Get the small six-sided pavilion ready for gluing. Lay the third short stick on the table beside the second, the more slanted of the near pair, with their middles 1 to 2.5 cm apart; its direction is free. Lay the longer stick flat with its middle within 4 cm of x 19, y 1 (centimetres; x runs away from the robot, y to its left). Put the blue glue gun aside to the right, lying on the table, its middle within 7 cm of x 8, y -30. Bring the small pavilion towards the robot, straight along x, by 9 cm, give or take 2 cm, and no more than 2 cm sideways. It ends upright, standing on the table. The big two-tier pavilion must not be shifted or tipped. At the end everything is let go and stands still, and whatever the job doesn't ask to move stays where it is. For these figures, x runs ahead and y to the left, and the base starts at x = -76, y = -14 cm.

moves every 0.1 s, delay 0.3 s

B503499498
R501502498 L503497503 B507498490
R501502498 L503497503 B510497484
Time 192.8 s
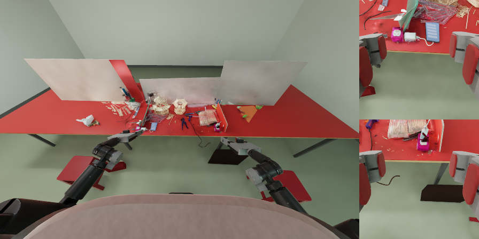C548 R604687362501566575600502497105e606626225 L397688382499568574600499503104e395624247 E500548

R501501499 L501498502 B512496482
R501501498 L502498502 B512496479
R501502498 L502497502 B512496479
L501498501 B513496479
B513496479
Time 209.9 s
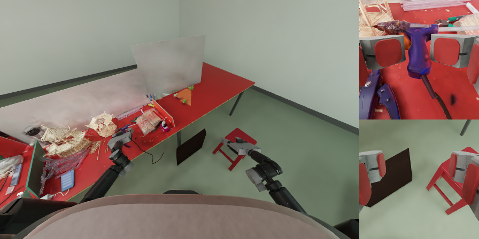C548 R606689361501567575600502497106e607627224 L376686381461553575589500546003e416624242 E500548

L551501479500506499500
L560502475500507500500e505504471
L562502474500507500500e499504472
L560504475500508500500
L556505477500507500500
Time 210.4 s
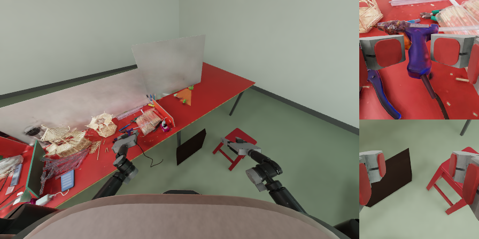C548 R606689361501567575600502497106e607627224 L396686373467553578592499539003e420625234 E500548

L536518484500504500500
L518529492e481506508
L505529498e478506514
L502523501
L500518500
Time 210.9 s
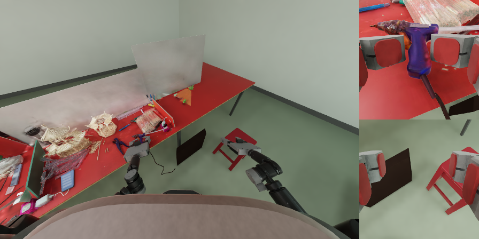C548 R606689361501567575600502497106e607627224 L418693362474554580595498532003e420625226 E500548

L500513501
L500507501
hold
hold
hold
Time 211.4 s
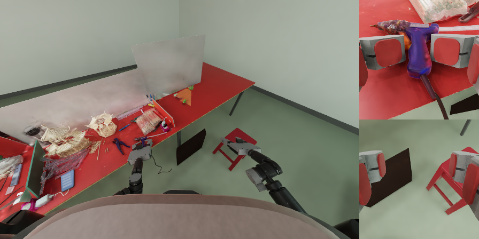C548 R606689361501567575600502497106e607627224 L419701363475553581595499530003e415627231 E500548

hold
hold
hold
hold
hold
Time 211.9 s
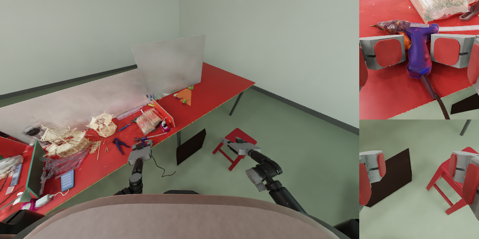C548 R606689361501567575600502497106e607627224 L419701363475553581595499530003e415627232 E500548

hold
hold
hold
hold
hold
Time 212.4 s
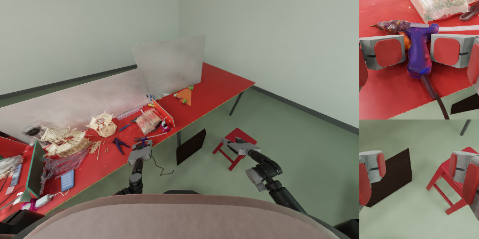C548 R606689361501567575600502497106e607627224 L419701363475553581595499530003e415627231 E500548

L501498495500501500514
L502495491499501500510
L502495488499500500520
L503494488500500500507
L503496489500500500529
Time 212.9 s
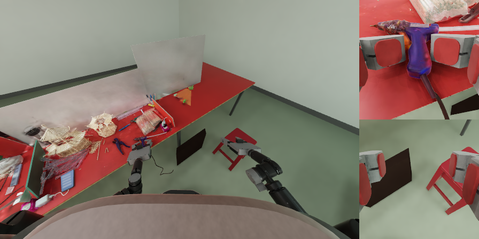C548 R606689361501567575600502497106e607627224 L418700361475553581595500530017e415627229 E500548

L503495492500500500521
L503494493500500500524e495501495
L502493494500500500516e494502495
L500480495500501500517
L498469495500500500510
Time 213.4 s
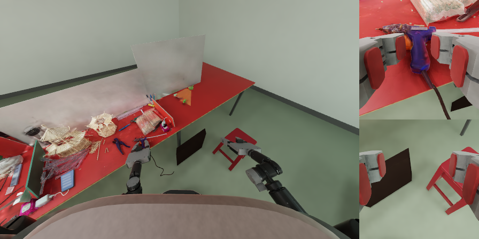C548 R606689361501567575600502497106e607627224 L420696356475553581595499530058e415626222 E500548

L475477496496510507491
L454490496492520515488
L438496496492523519486e421497489
L436498497492525519492e403487499
L434498498491525520505
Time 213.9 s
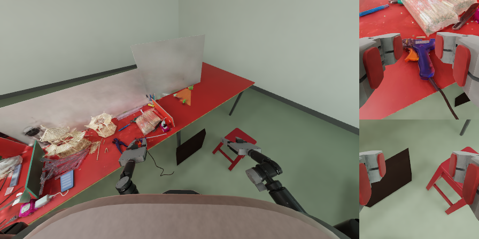C548 R606689361501567575600502497106e607627224 L411686355481556581598512514054e403624218 E500548

L433498498491525521486
L433499498491525521500
L432500497491525521485
L433503495492524520486
L433506494492523519500
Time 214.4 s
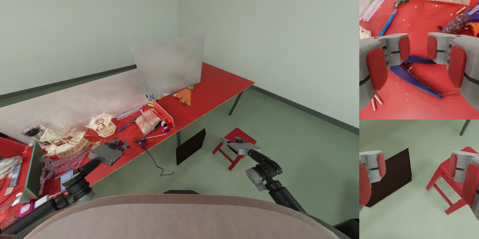C548 R606689361501567575600502497106e607627224 L374686354499565576579547461018e357605222 E500548

L434511491492520517500
L435513490494518516500
L439515489494516514500
L442514490494515513500
L458509494496511510500
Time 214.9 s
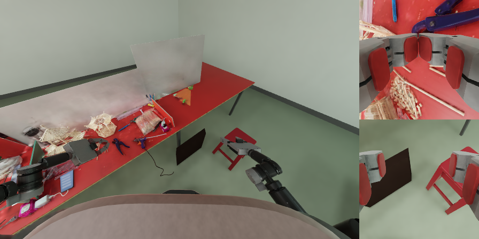C548 R606689361501567575600502497106e607627224 L344690351504574567544559432009e339581230 E500548

L472506496498507506500
L488503499499503502500
L495501501
hold
hold
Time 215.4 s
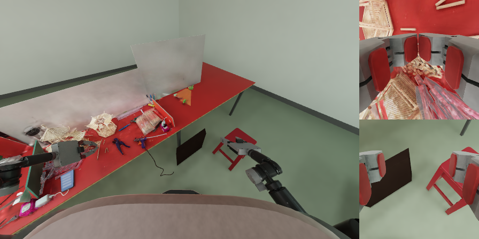C548 R606689361501567575600502497106e607627224 L324694348504579561521559422010e338579237 E500548

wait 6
L503502508
L506503515
L509503527500498501500
L512505534500497501500
L513504534501498500500
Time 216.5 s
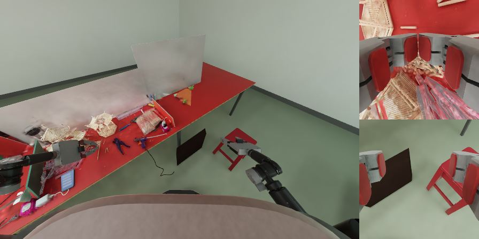C548 R605689361501567575600502497106e607627224 L326695351504579561521559422010e338580241 E500548

L511504530501498500500
L506506520
L503508511
L500509505
L500510503
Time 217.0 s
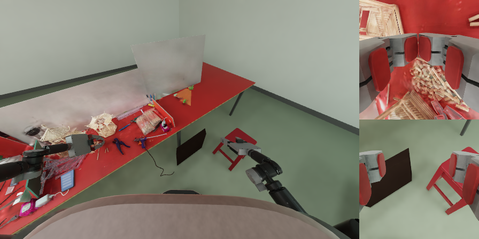C548 R606689361501567575600502497106e607627224 L330698366500579562525560424010e342583252 E500548

L500506502
L501502500
hold
hold
hold
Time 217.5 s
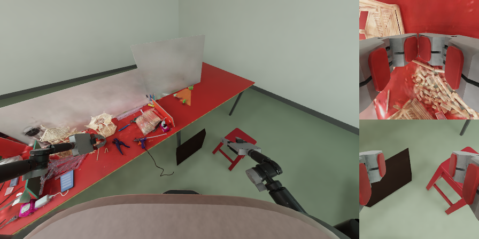C548 R606689361501567575600502497106e607627224 L330700367500578562525560424010e344585255 E500548

hold
L500502500
L500502500
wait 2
L500502499
L500502499
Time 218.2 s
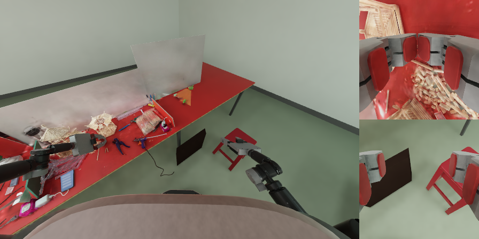C548 R606689361501567575600502497106e607627224 L330700367500578562525560424009e344586255 E500548

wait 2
L500502500
L500502500
L500501496500498500500
L500500493500496499500
L501501488499496499500
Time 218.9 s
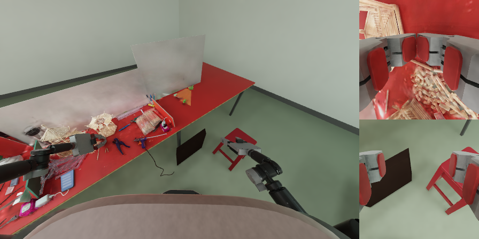C548 R606689361501567575600502497106e607627224 L330701367501578562525560424009e343586254 E500548

L502501485499497500500
L501502490
L502502490500499500500
L503501488500498500500
L502502490
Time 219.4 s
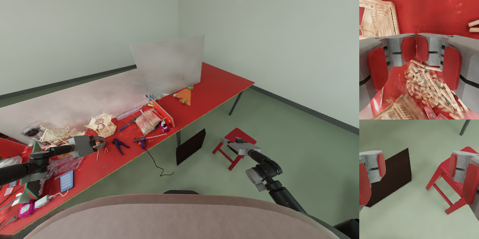C548 R605689361501567575600502497106e607627224 L330701362497579562530559425010e341584250 E500548

L503502490
L504501487500499500500
L502502490
L503502489
L504501488
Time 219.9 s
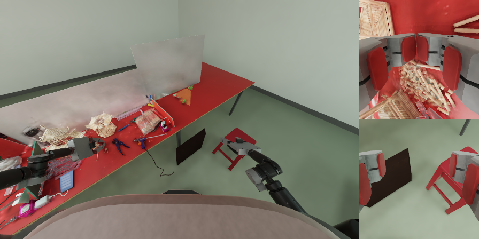C548 R606689361501567575600502497106e607627224 L332701357496579562531560426010e340584245 E500548

L503503489
L503501490500499500500
L504501487
L503502490
L502502490
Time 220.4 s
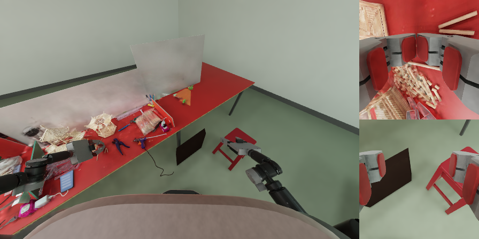C548 R606689361501567575600502497106e607627224 L334701352495578562532560426010e339584240 E500548

L505501488
L503501490
L502501490
L504501488
L503502489
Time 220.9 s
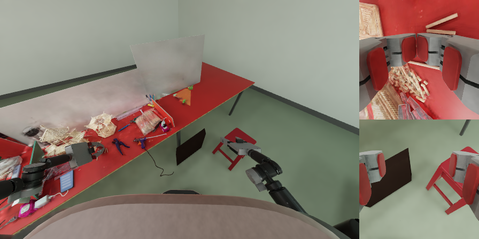C548 R605689361501567575600502497106e607627224 L336701347495579562532560426010e339583235 E500548

L502502491
L502501495
L501501496
L500501497
L500501497
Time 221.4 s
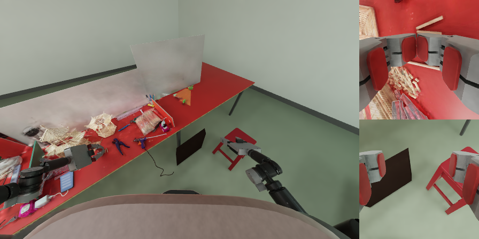C548 R605689361501567575600502497106e607627224 L337701344495578562531560426010e339583232 E500548

L500495499
L500490499
L492485495
L483483493
L475484490
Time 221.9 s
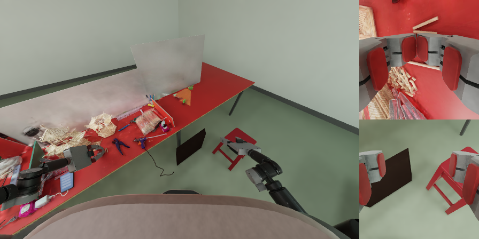C548 R605689361501567575600502497106e607627224 L337698342496579561532559426010e338580230 E500548

L471484488
L481491492
L494499497
L500502500
hold
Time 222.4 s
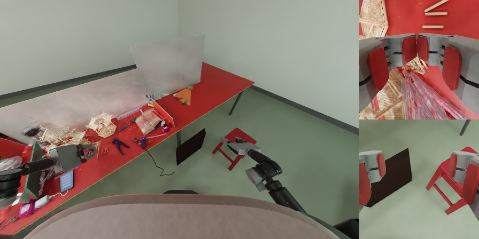C548 R605689361501567575600502498106e607627224 L326691338495579561532559426010e337575226 E500548

hold
hold
hold
hold
hold
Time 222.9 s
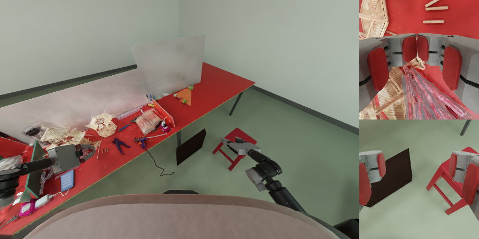C548 R608688361501567575600502497106e610626224 L330690339496579561532559426010e340574227 E500548

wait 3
L492501505501498501500
L484501511502497502500
L482501514502496502500
L482501514502496502500
L490500508
L498500503
hold
hold
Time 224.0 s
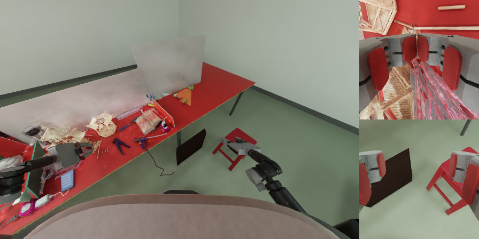C548 R608688361501567575600502497106e610626224 L322690345489577563534563430010e340577230 E500548

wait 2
L501502509499499502500
L503504518497499505500
L506505530496500507500
L506507534496500507500
L506502527498501505500
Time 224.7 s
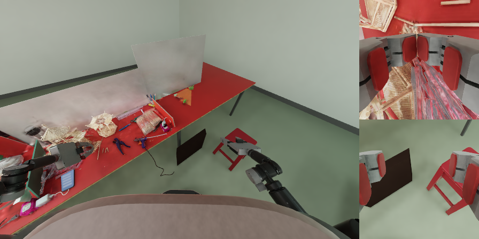C548 R608688361501567575600502497106e610626224 L323693349485578561532562428010e341576238 E500548

L507501527498500505500
L506506530496499507500
L506506525498500505500
L504505517e509517508
L499508508e507518500
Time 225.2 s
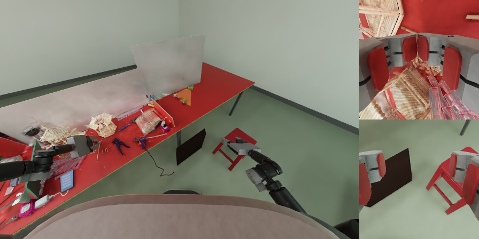C548 R606689361501567575600502497106e607627224 L322697363475579556525561425010e341577255 E500548

L498509506
L499506503
L500502501
hold
hold
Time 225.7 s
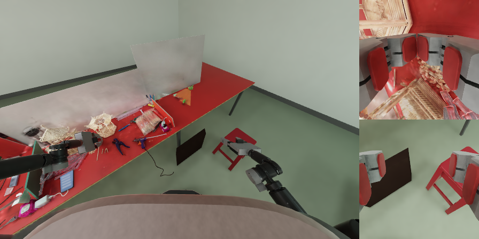C548 R606689361501567575600502497106e607627224 L322699367474579556524561425010e344582260 E500548

hold
L500501499
L500502499
L500503500
L500503500
L499502499
L499502499
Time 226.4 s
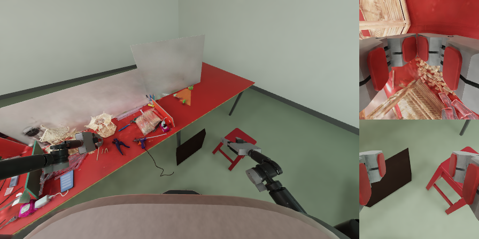C548 R606689361501567575600502497106e607627224 L322701367474579556524561425010e345584260 E500548

L500502499e502508496
L500502500e502508496
L502502499500497499500
L504500499500495498500
L505501499500494497500
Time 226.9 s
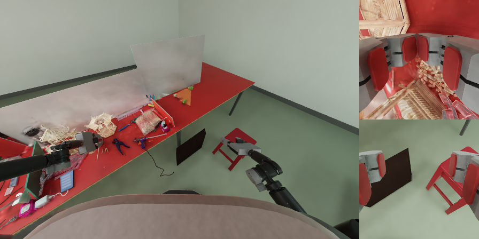C548 R606689361501567575600502497106e607627224 L322701367474579556525561425010e345585260 E500548

L505501499501494497500
L506500499502493495500e502509494
L506500498503492494500e501509492
L505500495504492493500
L504501492504494493500
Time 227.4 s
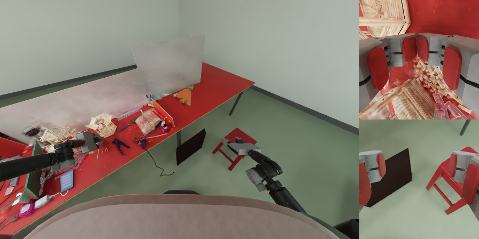C548 R606689361501567575600502497106e607627224 L323701366472579554538561430010e346587258 E500548

L503502488503494495500
L502501486502493496500
L503501486502493497500
L504501486502494497500
L504502485501495498500
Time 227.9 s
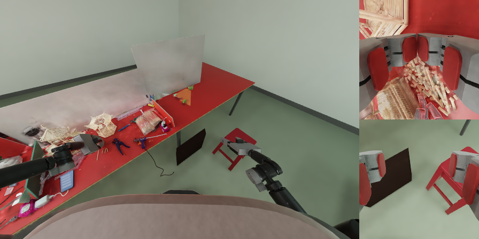C548 R606689361501567575600502497106e607627224 L326700363474579556551560439010e345589253 E500548

L504501485500496500500
L502501491
L503501491500499499500
L504500488501498499500
L502501490
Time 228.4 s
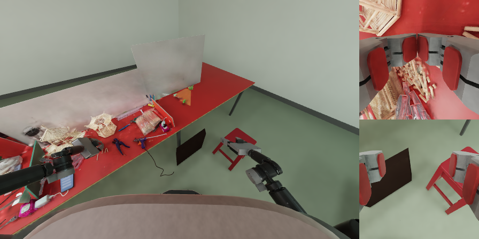C548 R606689361501567575600502497106e607627224 L328700356471579555558560444010e344591247 E500548

L502502490
L504501488
L503501491
L502501490
L503501487
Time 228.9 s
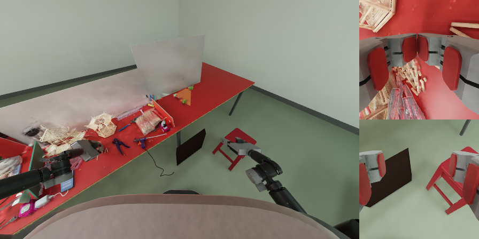C548 R606689361501567575600502497106e607627224 L329700351471578555559560446010e343591243 E500548

L502502490
L503501490
L504500488
L503502490
L502502492
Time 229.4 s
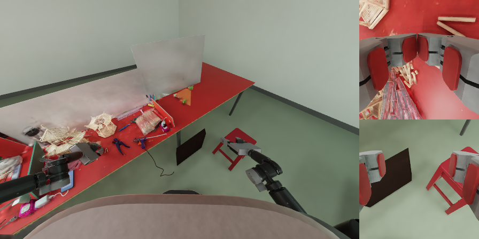C548 R606689361501567575600502497106e607627224 L331700346471578555559560446010e342591239 E500548

L503501491
L502501492
L501501495
L500501497
L500501497
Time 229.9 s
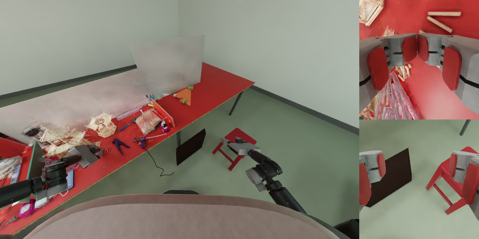C548 R606689361501567575600502497106e607627224 L332701342471578555559560446010e342590237 E500548

L500495498
L500489499
L500484499
L500482500
L502482501
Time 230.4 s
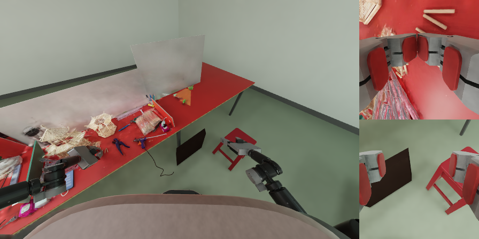C548 R606689361501567575600502497106e607627224 L333699341471579555559560445010e341588236 E500548

L502482502
L501489501
L500498500
hold
L500501500
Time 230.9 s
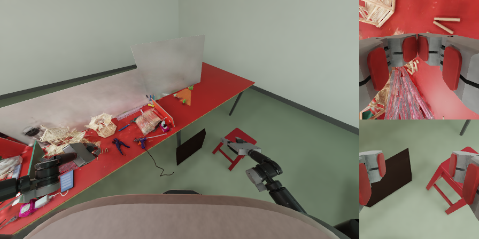C548 R606689361501567575600502497106e607627224 L333690341471579555559560445010e339582238 E500548

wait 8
L503502508498501502500
L507503516496502504500
L513503530495503508500
L518503541493504510500
L521506538494504507500
L516508529497503505500
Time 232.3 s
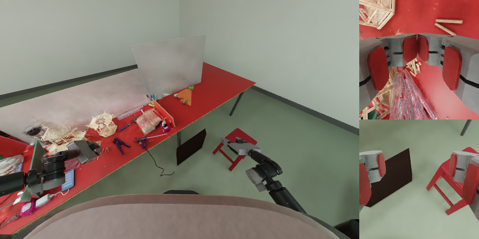C548 R609688361501567575600502497106e610626224 L337691347466579551553561441010e344584247 E500548

L509514514498502502500
L506516507
L504514503e511514499
L504511502e510514498
L504506502
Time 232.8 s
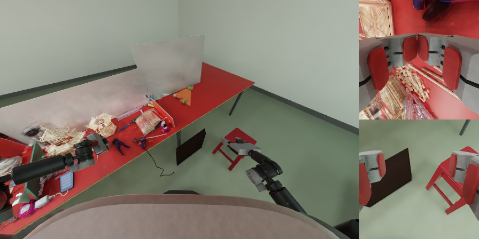C548 R606689361501567575600502497106e607627224 L341699358462580547545560434010e353596260 E500548

L504502502
L505500503
L505500504
L505500503
L505500503
